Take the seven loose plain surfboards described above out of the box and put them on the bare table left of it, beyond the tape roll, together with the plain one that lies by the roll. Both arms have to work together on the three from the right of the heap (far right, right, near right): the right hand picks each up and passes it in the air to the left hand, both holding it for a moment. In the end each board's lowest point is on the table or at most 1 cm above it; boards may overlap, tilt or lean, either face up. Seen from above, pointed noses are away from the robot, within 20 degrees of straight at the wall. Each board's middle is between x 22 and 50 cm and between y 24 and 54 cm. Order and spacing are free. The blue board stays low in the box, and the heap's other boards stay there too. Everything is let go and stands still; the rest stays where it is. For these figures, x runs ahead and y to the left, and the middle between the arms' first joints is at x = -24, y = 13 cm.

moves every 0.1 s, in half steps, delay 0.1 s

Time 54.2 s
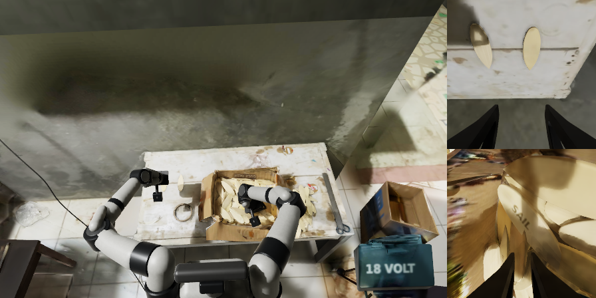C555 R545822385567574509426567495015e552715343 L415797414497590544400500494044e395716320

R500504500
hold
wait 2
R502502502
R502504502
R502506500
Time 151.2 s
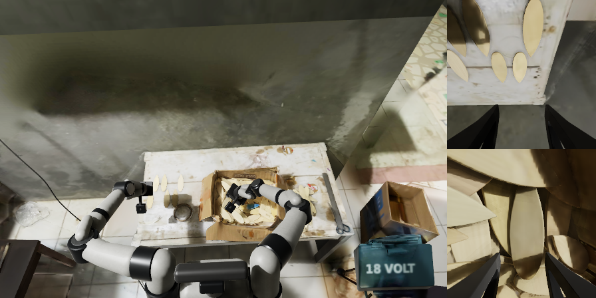C555 R501824399458590512423458548042e560722341 L398797400497590544400500494043e390706309

R496508500
R494506500
R494508502
R496508502
R496508502
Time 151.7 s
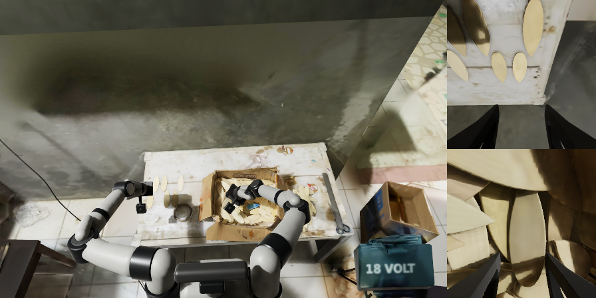C555 R500826399458590512423458548042e559724341 L398797400497590544400500494043e390706309

R498504502
hold
hold
hold
R500502500500498500495
R500502500500498500495
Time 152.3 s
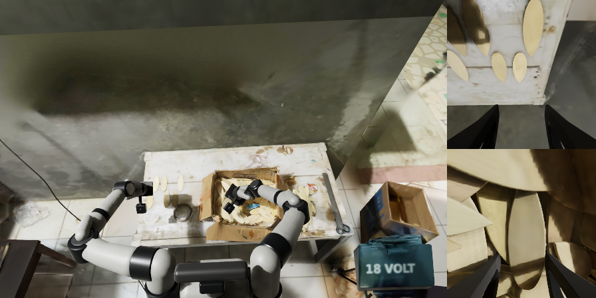C555 R500826399458590512423458548042e558724341 L398797400497590544400500494043e390706309

R500502500500498500494
R500500500500500500494
R500500500500500500494
R498498500500500500494
R496498500500500500494
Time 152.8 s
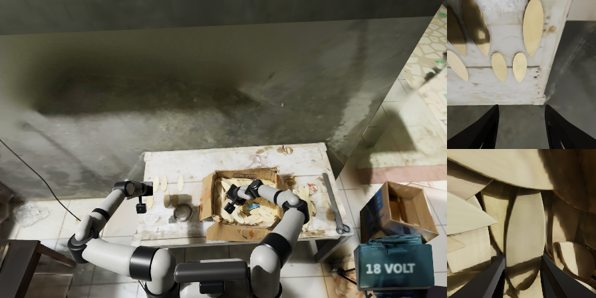C555 R500827399459590512423458547031e558724341 L398797400497590544400500494043e390706309

R496498502500500500494
R496498502500500500495
R494496502500500500495
R498492506500500500507
R501490512
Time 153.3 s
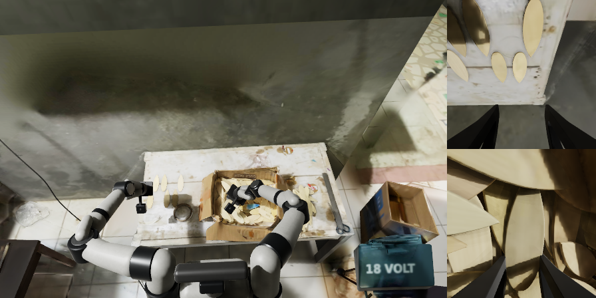C555 R501827399459590512422458547029e558724341 L398797400497590544400500494043e390706309

R503486518
R507482522
R511482519
R511482515
R506460510
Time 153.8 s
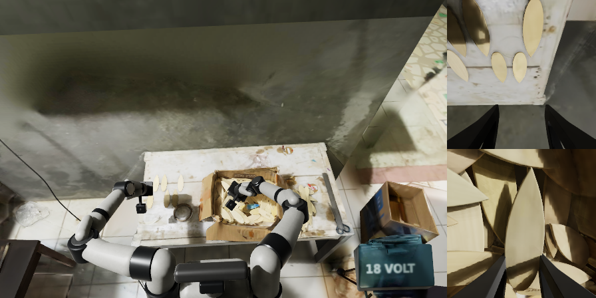C555 R502824403458590512423458547029e558723342 L398797400497590544400500494043e390706309

R504438504
R504406502
R508388502
R510392504
R508406504
